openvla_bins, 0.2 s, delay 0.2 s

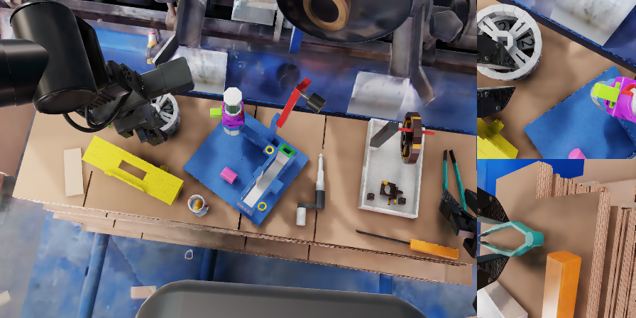R 439 76 828, -1 -46 89, -100 -1 -1, 38. L -161 -58 836, 17 19 97, 31 92 -24, 23. Camera 773, 0 -25 -97

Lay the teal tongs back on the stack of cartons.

128 128 128 128 128 128 148 128 127 129 128 129 126 0
